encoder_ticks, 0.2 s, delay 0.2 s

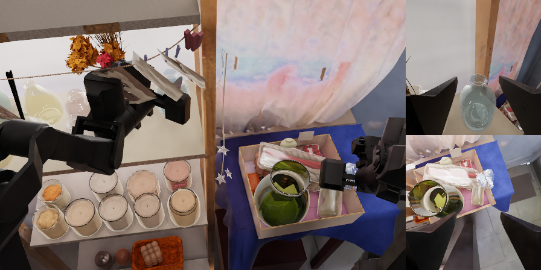R joints -31 104 31 6 -5 -12, 269 -373 -68, 38 -12 -92, -30 -95 0, 67. L joints -19 111 48 52 15 2, 468 24 122, 81 -55 -19, -56 -83 2, 64. Camera -51 -2 649, 57 -5 -82, -12 -99 -2
1698,3231,2396,2120,1991,1912,67,1832,3313,2593,2642,2218,2067,64

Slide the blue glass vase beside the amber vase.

1698,3231,2396,2120,1991,1912,67,1828,3341,2616,2650,2212,2065,64
